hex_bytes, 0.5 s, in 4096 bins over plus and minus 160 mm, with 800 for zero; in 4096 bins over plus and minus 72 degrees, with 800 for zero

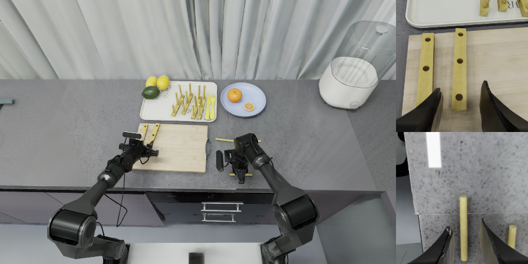R 134 892 414, -1 100 4, 0 -4 100, 24. L -237 875 528, 18 63 75, 97 0 -23, 35. Camera 942, -2 83 56, 100 3 0

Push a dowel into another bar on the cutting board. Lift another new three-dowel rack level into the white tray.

7F87F99E68327EF80CC2A6DE7F89488047797FBA48
